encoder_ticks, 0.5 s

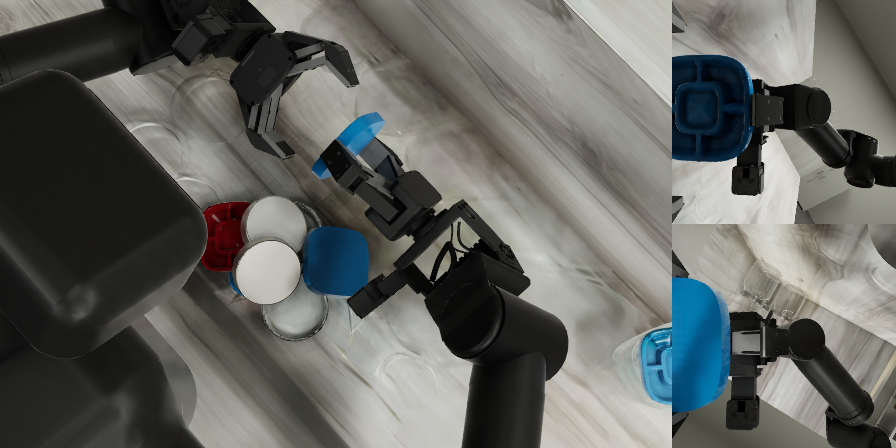R joints -17 -40 44 -95 99 -37 -41, 327 6 207, 0 100 -1, -50 0 87, 89. L joints -2 21 -22 -77 8 -48 -65, 325 27 204, 0 -100 -1, -87 0 -50, 107. Camera 145 -180 1201, 11 12 -99, 74 -68 0
1853,1598,2552,964,3179,1631,1578,89,2024,2292,1793,1174,2139,1497,1304,107

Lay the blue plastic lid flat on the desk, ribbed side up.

1853,1598,2552,964,3179,1631,1577,75,2011,2262,1765,1170,2087,1513,1362,103
